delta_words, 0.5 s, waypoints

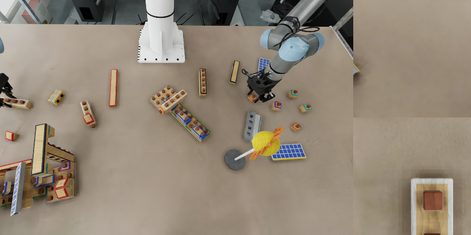R -718 672 384, 0 100 0, -11 0 -99, 41. L 426 681 453, 0 100 0, -51 0 86, 50. Camera 697, 5 90 43, 100 -5 0

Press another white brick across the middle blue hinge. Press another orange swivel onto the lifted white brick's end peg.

R left 1 close 41 L right 0 cw 1 close 41
